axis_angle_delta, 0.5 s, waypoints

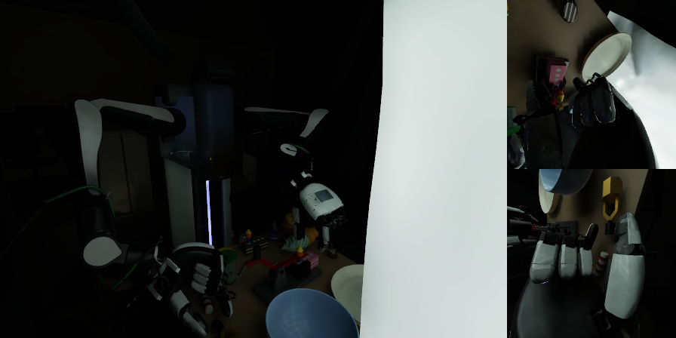R 485 -208 34, 44 9 -89, 20 -98 0, 37, tips 49 101 62, 50 40 68, 27 74 -2, 39 71 -18, 48 69 -36. L 452 77 76, 5 -42 -90, 99 11 1, 43, tips 33 -113 65, 36 -37 73, 25 -74 9, 40 -72 -4, 57 -69 -15. Camera 821 -345 411, -81 53 -25, 55 84 0

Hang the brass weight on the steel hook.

right position: 0.4 0.3 -2.1; rotation: 0.86 0.24 0.46 0.6; gripper: 4.1; thumb: 0.0 -0.1 0.0; index: 0.0 0.1 0.0
left position: 0.0 0.0 0.0; gripper: 5.0; thumb: 0.0 0.0 0.0; index: 0.0 -0.1 0.0
